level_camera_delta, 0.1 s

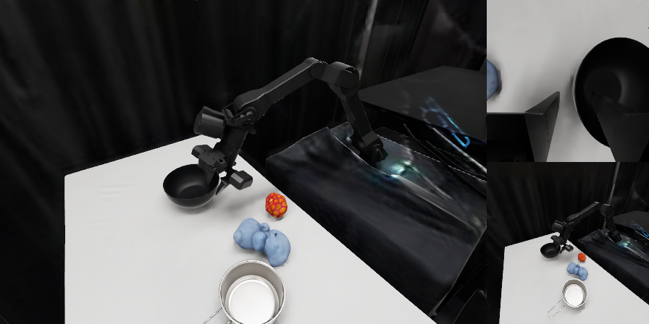R -98 441 511, -41 89 -18, -75 -21 63, 41. Camera 523, -1 57 82, 100 2 0

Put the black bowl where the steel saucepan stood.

R490520496501500500491
